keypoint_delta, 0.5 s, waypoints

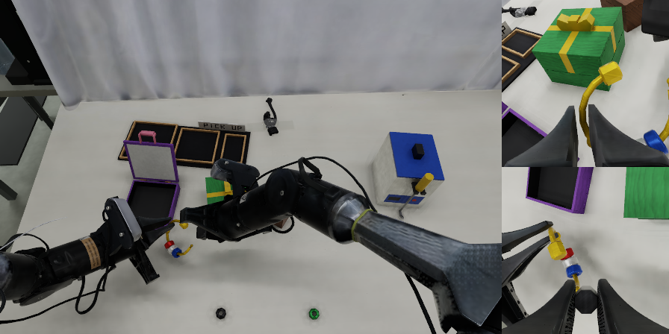R -77 545 228, -61 79 8, 79 60 12, 15. L -161 573 251, 66 48 58, 54 23 -81, 4. Camera 655, 0 83 56, 100 0 0

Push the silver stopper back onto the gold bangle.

R491506496499499501491494499 L500500500497499504502501497
